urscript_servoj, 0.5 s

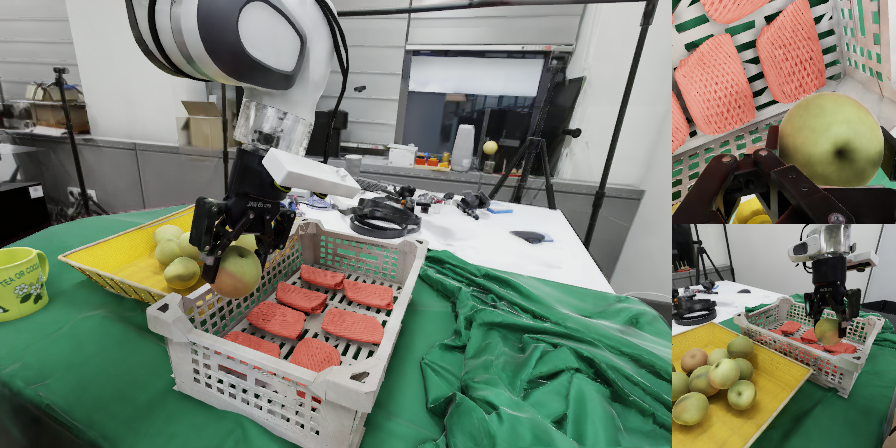R joints -19 7 12 -144 10 135 -90, 392 -23 139, -24 17 -96, -93 23 28, 70. Camera 93 -297 357, 86 38 -34, 42 -91 5
servoj([-0.3345, 0.1258, 0.2088, -2.5119, 0.1790, 2.3485, -1.5759])
rq_move(52)

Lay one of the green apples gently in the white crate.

servoj([-0.3743, 0.2100, 0.1994, -2.5670, 0.2347, 2.4801, -1.6717])
rq_move(167)
